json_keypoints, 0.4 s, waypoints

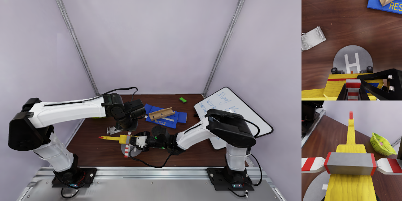R 146 102 104, 25 92 -29, 86 -8 50, 44. L 179 118 174, 36 -2 -93, -13 -99 -3, 15. Camera -171 0 651, 78 1 -63, 0 -100 -1
{"right": {"points": [116.3, -8.6, 138.3, 118.7, 104.7, 87.6, 173.8, 99.9, 119.6]}, "left": {"points": [136.6, 120.6, 286.1, 177.1, 100.7, 173.5, 181.7, 135.4, 174.5]}}

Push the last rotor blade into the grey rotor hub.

{"right": {"points": [116.4, -8.2, 139.6, 137.6, 103.0, 98.6, 154.9, 101.6, 108.6]}, "left": {"points": [136.8, 120.6, 286.2, 176.0, 93.4, 173.3, 182.8, 142.7, 174.7]}}
